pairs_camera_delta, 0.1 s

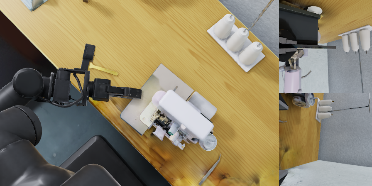R 228 313 836, 60 -67 43, 78 61 -15, 107. L -11 3 955, 99 11 10, 11 -13 -98, 9. Camera 1053, 0 -22 -98

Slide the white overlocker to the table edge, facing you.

L: position x=+8 y=-16 z=-26 rotation rx=+0.4 ry=+4.5 rz=-1.5 grip=-9
